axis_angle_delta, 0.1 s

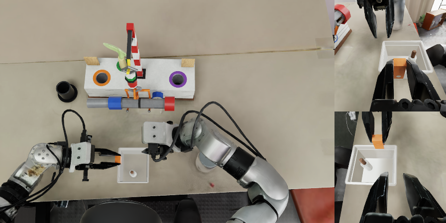R 246 3 75, -6 75 -66, 100 2 -6, 22. L 211 76 70, 3 -93 -36, -100 -3 -1, 18. Camera 79 -54 924, 29 0 -96, 1 -100 0

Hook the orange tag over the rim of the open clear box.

right position: 0.0 0.0 0.0; gripper: 2.2
left position: 0.0 -0.1 -1.0; rotation: 0.61 -0.79 -0.01 0.3; gripper: 0.0
